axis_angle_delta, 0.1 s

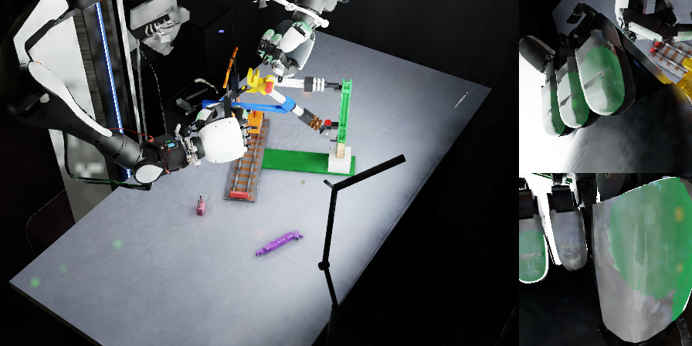R 335 -10 190, -40 86 31, -91 -42 0, 16, tips 34 92 71, 35 51 76, 22 75 8, 38 73 -4, 53 71 -16. L 467 -2 369, 56 -81 17, -20 -33 -92, 28, tips 27 -100 79, 26 -46 81, 19 -74 16, 36 -73 4, 52 -73 -7. Camera 999 -866 1044, -40 59 -70, 83 56 0

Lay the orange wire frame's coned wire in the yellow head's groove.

right position: 1.8 0.7 0.6; rotation: -0.83 -0.55 0.09 0.5; gripper: 0.0; thumb: 0.0 0.0 0.0; index: 0.0 0.0 0.0
left rotation: -0.23 0.41 0.88 0.1; gripper: 3.4; thumb: 0.0 0.1 0.0; index: 0.0 0.0 0.0
